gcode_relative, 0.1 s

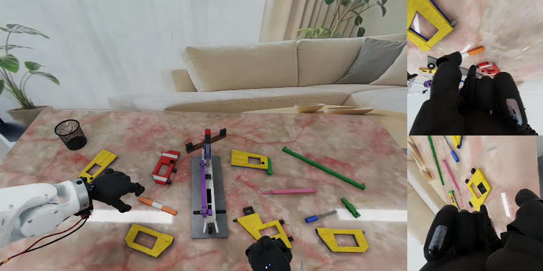R 246 -195 67, 6 -25 -97, -96 -27 1, 64, tips -23 -115 198, -10 -194 196, -26 -133 97, -14 -131 88, 7 -125 77. L 405 197 71, -13 -31 -94, 93 -37 0, 34, tips -47 128 193, -37 157 187, -41 124 94, -31 126 85, -12 122 85. Camera 96 -12 689, 68 -1 -73, 0 -100 1

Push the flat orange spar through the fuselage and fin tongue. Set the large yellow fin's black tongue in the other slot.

T1 G91 G1 X11.3 Y-9.7 Z-3.1 A0.0 B0.4 C-0.4 S59.6
T1 M100 (thumb) 2.0 -1.8 -0.3
T1 M100 (index) 1.6 2.0 -0.4
T2 G91 G1 X9.7 Y-4.0 Z-7.4 A0.0 B0.0 C0.0 S30.6
T2 M100 (thumb) 1.0 1.0 -0.2
